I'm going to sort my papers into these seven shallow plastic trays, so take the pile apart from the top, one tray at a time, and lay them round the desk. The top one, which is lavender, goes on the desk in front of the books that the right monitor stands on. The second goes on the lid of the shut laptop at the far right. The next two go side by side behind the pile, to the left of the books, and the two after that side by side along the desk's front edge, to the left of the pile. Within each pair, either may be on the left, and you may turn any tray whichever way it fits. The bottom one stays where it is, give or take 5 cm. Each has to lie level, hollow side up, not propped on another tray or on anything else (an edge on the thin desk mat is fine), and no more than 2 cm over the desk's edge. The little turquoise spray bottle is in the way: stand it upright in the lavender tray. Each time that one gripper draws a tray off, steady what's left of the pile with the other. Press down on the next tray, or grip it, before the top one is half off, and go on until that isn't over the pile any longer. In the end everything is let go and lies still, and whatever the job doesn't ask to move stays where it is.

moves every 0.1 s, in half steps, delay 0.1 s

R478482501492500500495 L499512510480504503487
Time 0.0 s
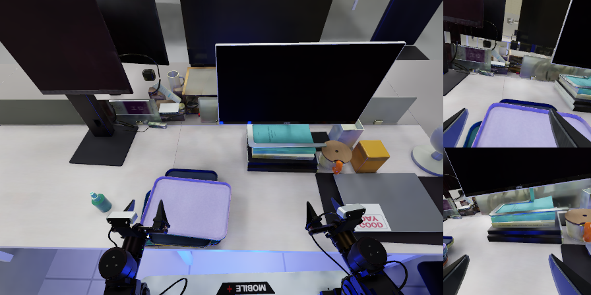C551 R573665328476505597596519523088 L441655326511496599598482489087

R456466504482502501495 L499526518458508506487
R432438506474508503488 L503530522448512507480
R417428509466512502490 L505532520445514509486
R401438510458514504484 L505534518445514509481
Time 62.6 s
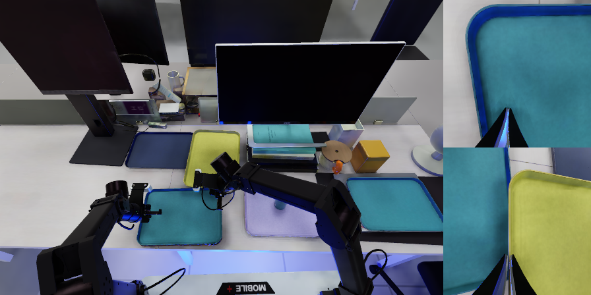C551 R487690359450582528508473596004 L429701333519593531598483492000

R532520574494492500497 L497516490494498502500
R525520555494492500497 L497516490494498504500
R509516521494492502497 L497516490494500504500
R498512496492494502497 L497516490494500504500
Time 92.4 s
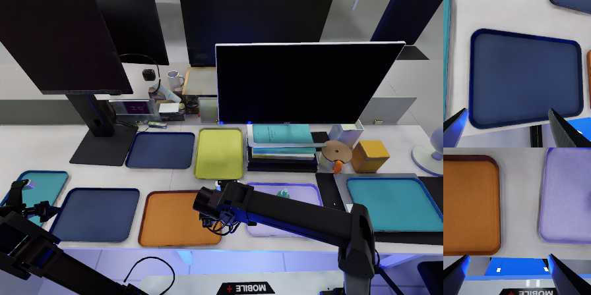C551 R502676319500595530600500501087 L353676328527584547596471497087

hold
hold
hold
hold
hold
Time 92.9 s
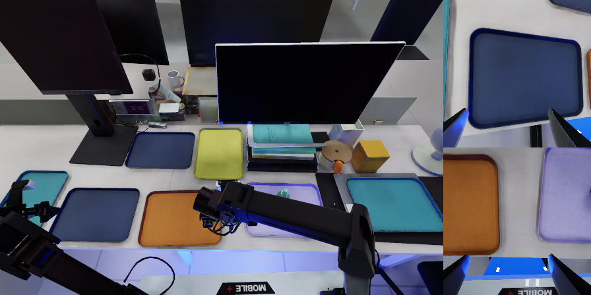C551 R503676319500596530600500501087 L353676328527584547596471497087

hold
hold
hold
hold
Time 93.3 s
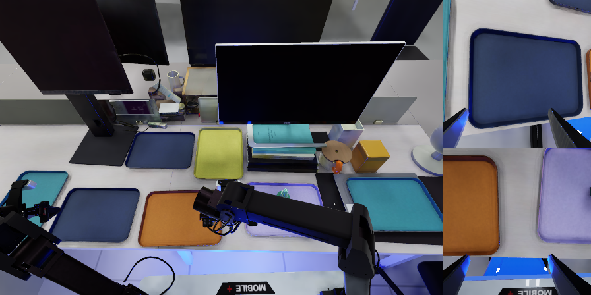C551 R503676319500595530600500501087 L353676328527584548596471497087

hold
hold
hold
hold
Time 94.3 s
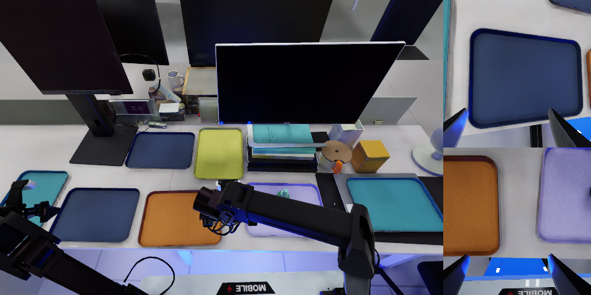C551 R503676319500595530600499501087 L353676328527584548596471497087

done
